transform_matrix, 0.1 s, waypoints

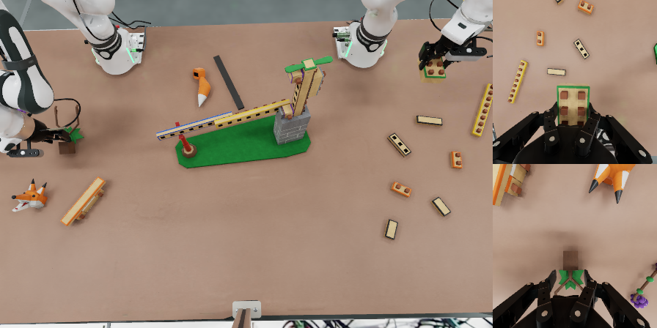R 400 -667 77, -20 1 -98, 3 -100 -1, 62. L 246 639 238, 1 2 -100, -10 -100 -2, 64. Camera 867 30 1046, -34 -1 -94, 2 100 -2
right matrix: 0.979 0.029 -0.200 0.400 0.031 -1.000 0.006 -0.667 -0.200 -0.013 -0.980 0.077; gripper: 0.062
left matrix: 0.995 -0.097 0.014 0.246 -0.097 -0.995 0.020 0.639 0.012 -0.021 -1.000 0.238; gripper: 0.064

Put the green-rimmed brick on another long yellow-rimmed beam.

right matrix: 0.979 0.032 -0.202 0.400 0.031 -0.999 -0.004 -0.667 -0.202 -0.002 -0.979 0.077
left matrix: 0.996 -0.094 0.000 0.253 -0.094 -0.996 -0.005 0.688 0.000 0.005 -1.000 0.240; gripper: 0.024
